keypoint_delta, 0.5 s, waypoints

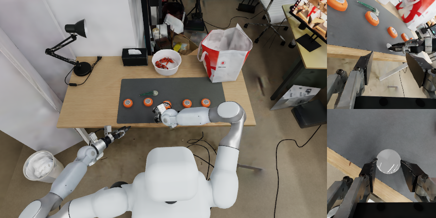R -56 1248 661, -27 87 42, 84 0 54, 40. L -244 1151 547, 62 34 71, 69 -66 -29, 52. Camera 1262, -1 86 51, 100 1 0

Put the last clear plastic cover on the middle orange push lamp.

R533457551505499505495499498 L500500500497503501503497499
